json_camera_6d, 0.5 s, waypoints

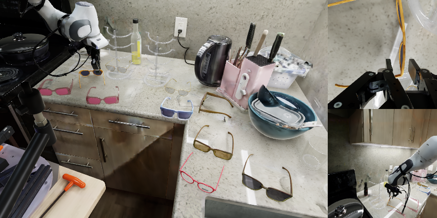R -358 -216 1146, -6 68 73, -9 -73 67, 30. Camera 613, 5 -78 -63
{"arm": {"position": [-0.358, -0.216, 1.146], "rotation": [-0.994, 0.024, -0.110, -0.093, -0.733, 0.674], "gripper": 0.030}}

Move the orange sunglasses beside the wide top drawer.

{"arm": {"position": [-0.359, -0.212, 1.160], "rotation": [-0.993, 0.016, -0.114, -0.087, -0.756, 0.649], "gripper": 0.030}}
